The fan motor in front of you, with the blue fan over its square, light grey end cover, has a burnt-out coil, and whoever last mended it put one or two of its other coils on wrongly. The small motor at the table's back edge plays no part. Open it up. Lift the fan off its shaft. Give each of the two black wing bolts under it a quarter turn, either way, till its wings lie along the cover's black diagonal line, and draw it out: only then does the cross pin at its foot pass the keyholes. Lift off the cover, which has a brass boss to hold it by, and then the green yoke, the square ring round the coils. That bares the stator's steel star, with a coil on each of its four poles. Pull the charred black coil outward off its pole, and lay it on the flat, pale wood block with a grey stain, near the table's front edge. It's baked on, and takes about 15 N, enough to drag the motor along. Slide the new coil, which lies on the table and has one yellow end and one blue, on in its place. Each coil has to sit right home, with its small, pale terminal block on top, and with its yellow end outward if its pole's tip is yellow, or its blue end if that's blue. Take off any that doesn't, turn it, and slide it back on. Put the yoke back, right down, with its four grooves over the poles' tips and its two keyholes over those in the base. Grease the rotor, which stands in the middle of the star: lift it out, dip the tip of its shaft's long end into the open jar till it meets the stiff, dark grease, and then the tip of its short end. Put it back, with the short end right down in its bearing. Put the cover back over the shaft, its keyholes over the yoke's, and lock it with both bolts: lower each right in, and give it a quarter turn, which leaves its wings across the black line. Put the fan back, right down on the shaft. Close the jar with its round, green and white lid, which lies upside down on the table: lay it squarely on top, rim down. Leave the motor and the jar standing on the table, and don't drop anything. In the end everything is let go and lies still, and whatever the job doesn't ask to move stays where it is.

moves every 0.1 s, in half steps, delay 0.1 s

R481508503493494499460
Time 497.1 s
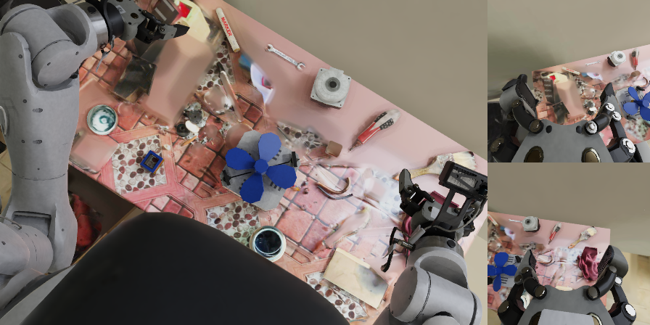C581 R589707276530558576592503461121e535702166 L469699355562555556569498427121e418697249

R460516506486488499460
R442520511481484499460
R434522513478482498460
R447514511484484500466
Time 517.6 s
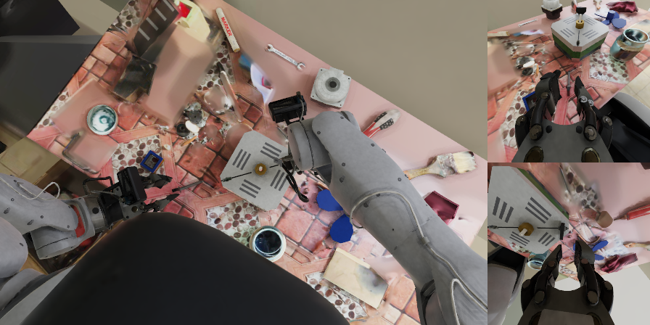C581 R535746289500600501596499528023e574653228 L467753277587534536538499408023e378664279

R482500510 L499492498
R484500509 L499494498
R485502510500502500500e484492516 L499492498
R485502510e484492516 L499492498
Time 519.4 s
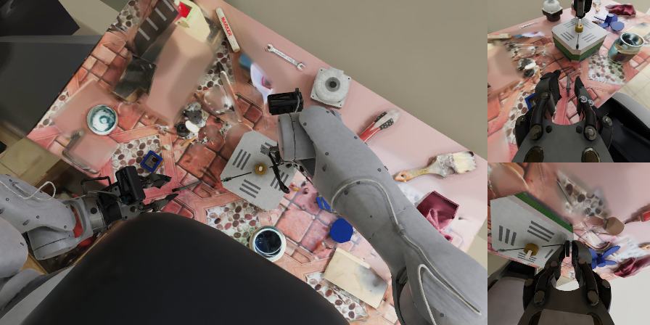C581 R531753292501600501599499514006e567657231 L467750276587534536538499408023e377662279

R497502499500500500495
R499502498500500500495
R499502498500498500495
R497502499500488500495
R499502498500476500495
R499502498500468500495
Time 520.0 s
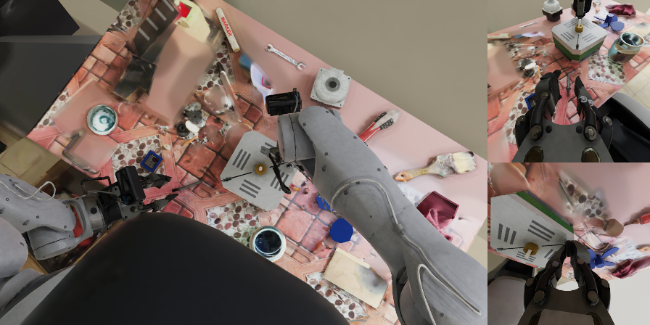C581 R531753292500600501597499522006e567657231 L467750276587534536538499408023e377662279

R499502498500464500495
R499502498499464498495
R499502498499464498495
R499502498500464500495
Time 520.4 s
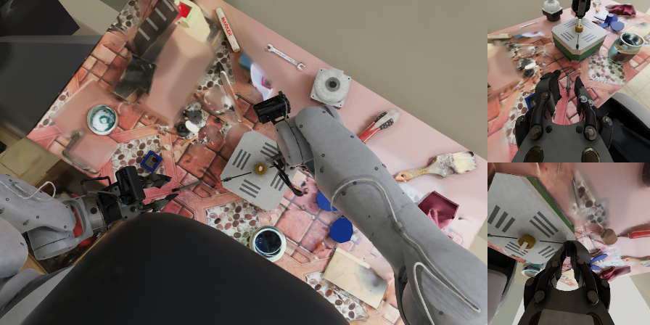C581 R530753292500600501588499547006e567655232 L467750276587534536538499408023e377662279

R499502498500464500495
R499502498500464500495
R499502498500462500495
R499502498500462500495
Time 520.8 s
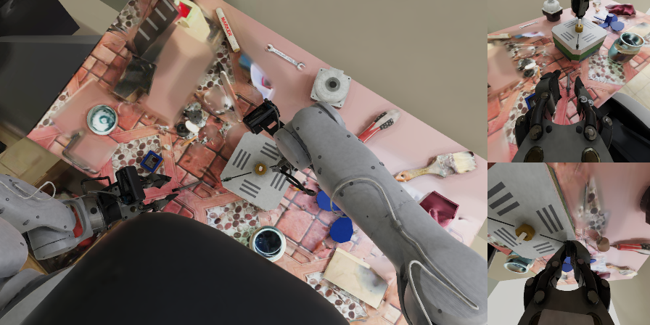C581 R531753292499600501572500569006e567653233 L467750276587534536538499408023e377662279

R499502498499464498495e499504498
R499502498499464498495e499506498
R497502499500466500495
R499502498500466500495
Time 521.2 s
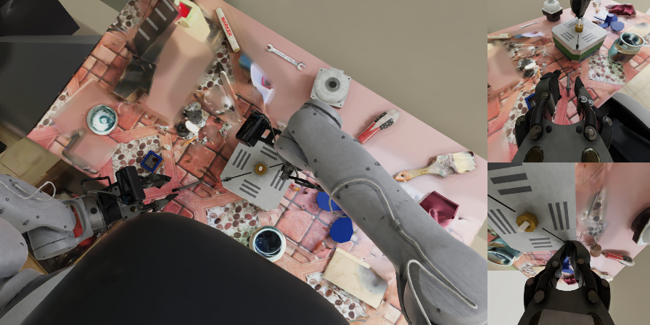C581 R530753292500600501551499586006e567653233 L467750276587534536538499408023e377662279

R499502498500464500495
R499502498500462500495
R499502498500464500495
R499502498500464500495
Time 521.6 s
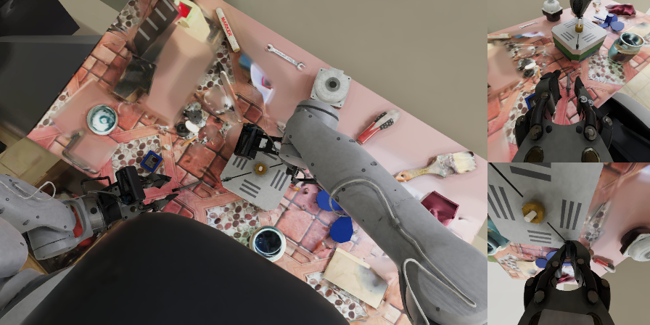C581 R530753293499600501526499597006e567651234 L467750276587534536538499408023e377662279

R499502498500464500495
R499502498500464500495
R499502498499464498495
R499502498499464498495
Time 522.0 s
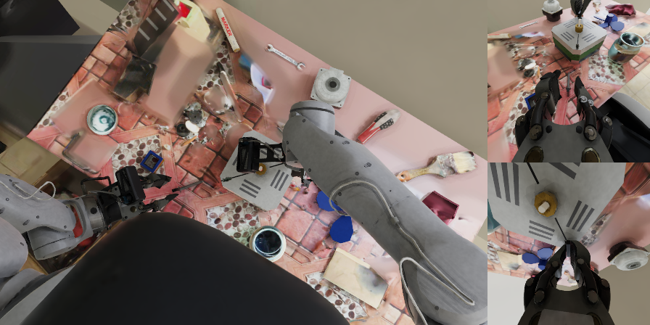C581 R530753293499600501499499600006e567649235 L467750276587534536538499408023e377662279

R499502498500464500495
R501502497500468500495
R501502497500472500495
R501488497500484500495e495464512
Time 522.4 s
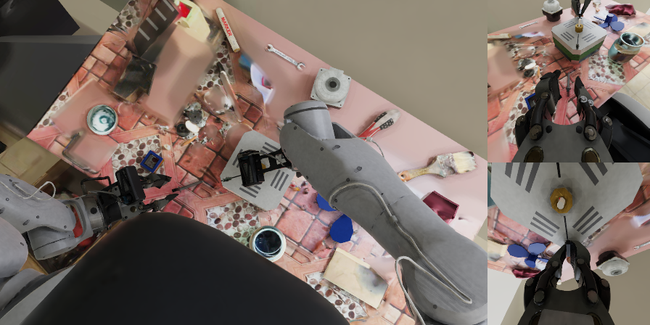C581 R530753293499600501475499597006e566647236 L467750276587534536538499408023e377662279

R501474497e494450515
R502458499
R500454500
R501452502
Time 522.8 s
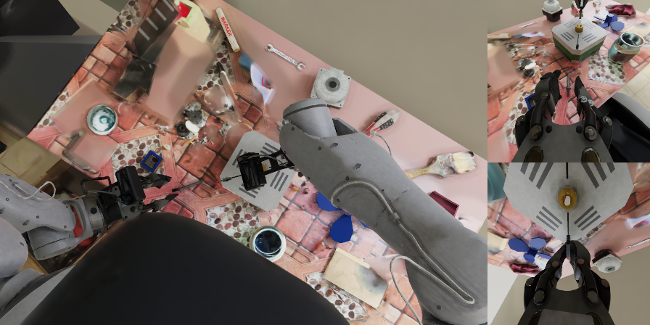C581 R530747292499600500473499596007e566639237 L467750276587534536538499408023e377662279

R501450502e498444505
R501456502e493442508
R504462503
R501480502
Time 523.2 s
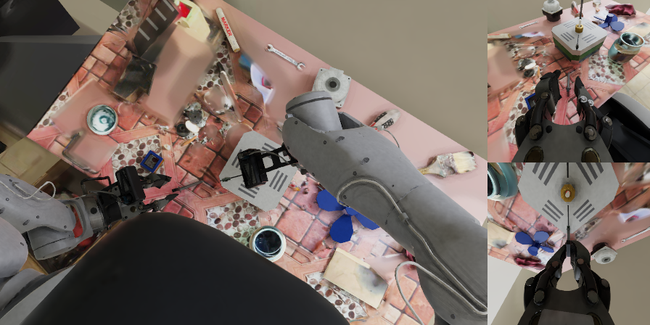C581 R530738292499600501473499596007e567631237 L467750276587534536538499408023e377662279

R500494500
hold
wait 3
R505496479500504509495
R507494459502510517495
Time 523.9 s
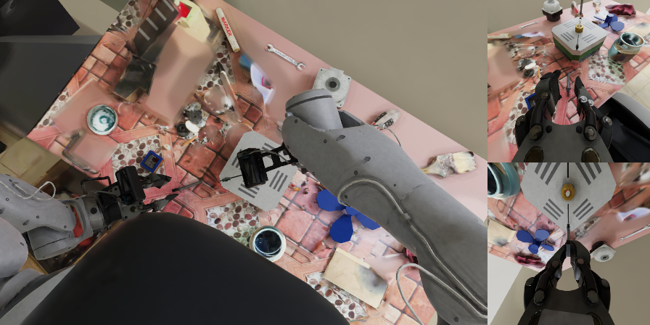C581 R529737291497600501474498596007e570629235 L467750276587534536538499408023e377662279

R516490441502514524495
R515488432502516529495e572478436
R516490450502512520495e550480450
R521492447501512518495
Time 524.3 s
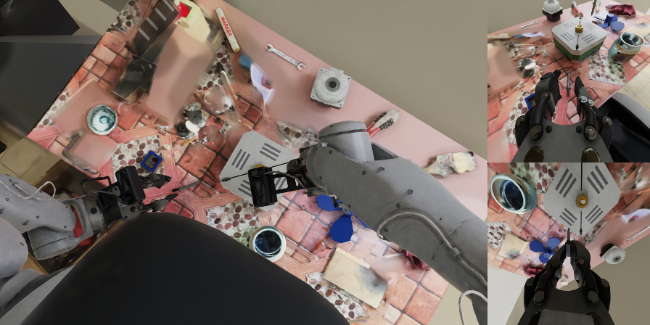C581 R532735279481598503483493598007e581627225 L467750276587534536538499408023e377662279

R514490438503514526495
R516494446502512520495
R516496446501514522495
R512494439502516529495
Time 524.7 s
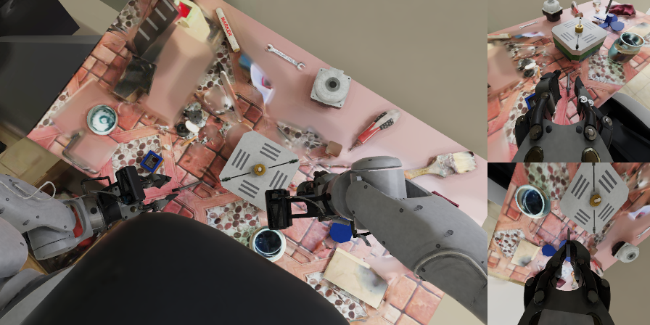C581 R533733269465593508492489599007e591626212 L467750276587534536538499408023e377662279

R516498446500514521495
R513500445502512520495
R513498436503514526495
R514502442500514521495
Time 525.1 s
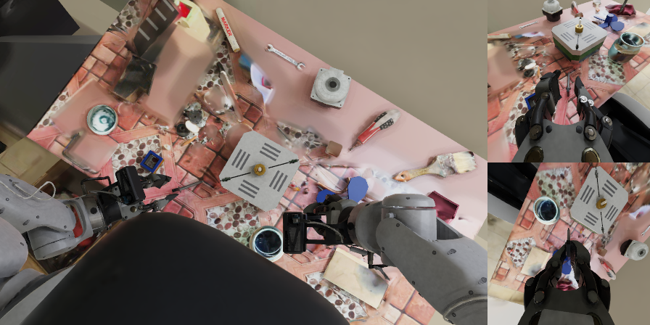C581 R536732257451586513503487599007e598629196 L467750276587534536538499408023e377662279

R513506445501514522495
R511508437502516529495
R514512447498514522495
R511520449500514521495
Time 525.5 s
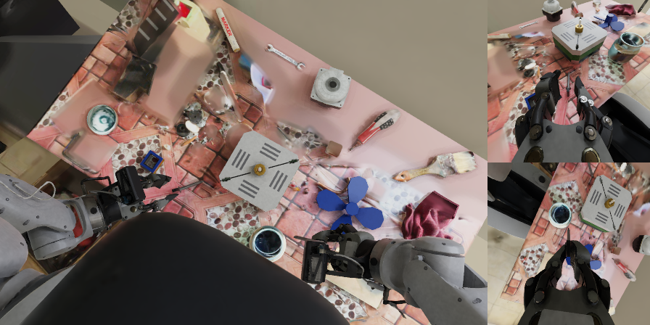C581 R538733247439577518514488598007e600632180 L467750276587534536538499408023e377662279

R510526444504516528495
R513528449497514520495
R513534454497514520495
R508538452503514526495
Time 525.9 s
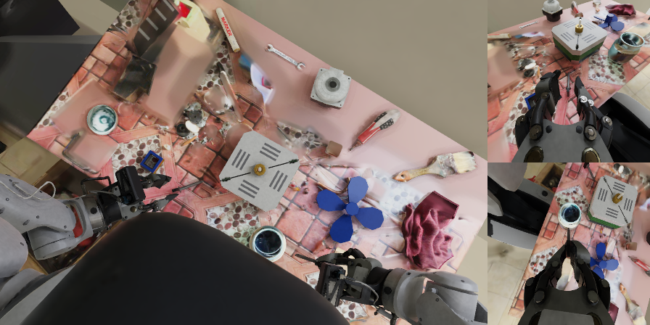C581 R539737239429565527524487596007e600637171 L467750276587534536538499408023e377662279

R512542450499512519495
R510542451497512520495e495532482 L514500504497500511515
R510544451500514525495 L528498505493502520515
R510542456499512519495 L529488507496502514509
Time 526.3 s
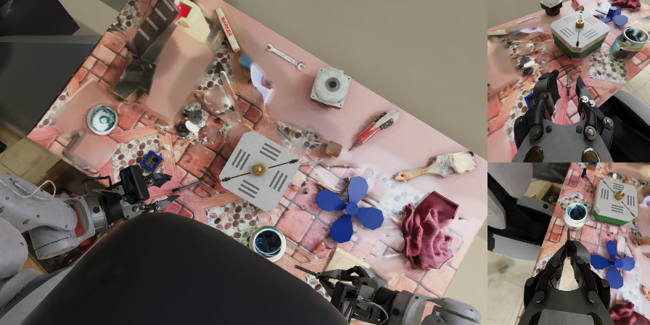C581 R541745230422552535535491593007e599643169 L469751277584542534538500407036e377660281

R508542452499510519495 L533490510493502517500
R506546449501512527495 L541496507489502526500
R506544453497510520495 L540486510493502517500
R502552458497508515495 L542486509493502520500
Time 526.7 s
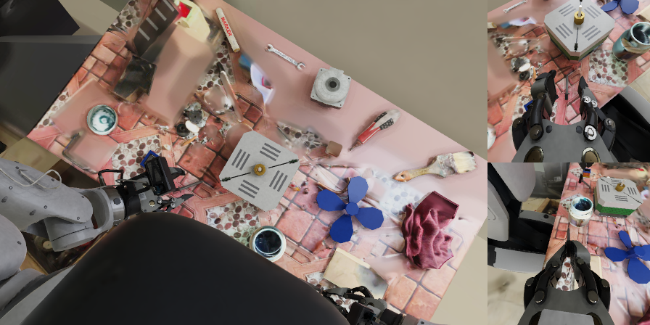C581 R543752221418540541544497590007e597652171 L476750278577556530537500407038e379657285

R502558467501508518495 L545494512490502533500
R498560471498502508495 L562482514490504531500
R495548487 L568480515490504531500
R496520500501500502519 L564482517490504531500
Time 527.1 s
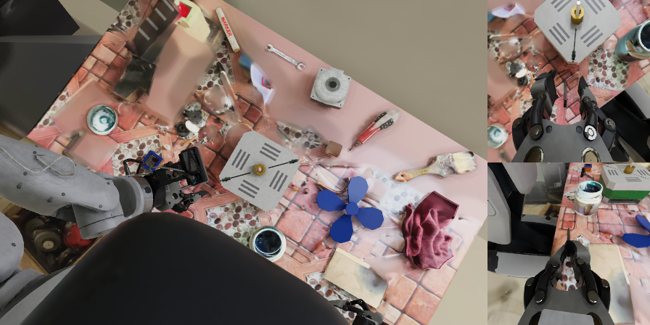C581 R544762217417534544547500588007e594661175 L484751280559578523535502406038e386658291

R497508499501500502519 L568482515490504531500
R497502499500500500514 L565484515490504531500e580528534
L566484516490504531500e590526531
R498488501 L562488518489504534500
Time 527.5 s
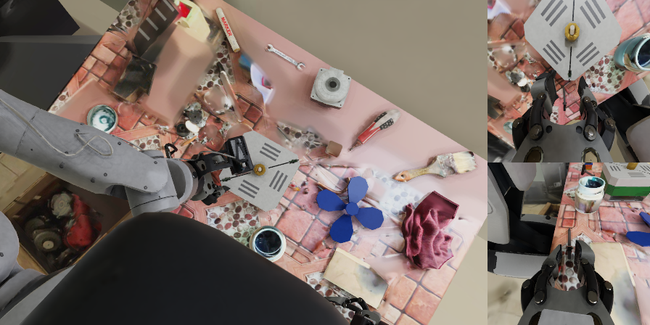C581 R544763217417534544547500588023e594662176 L495749282537592514532501405038e401662298

R501476502 L563486520490504533500
R504482500 L544490517495502516500
R504476498 L535492513495502512500
R500468496 L524500507493502520500
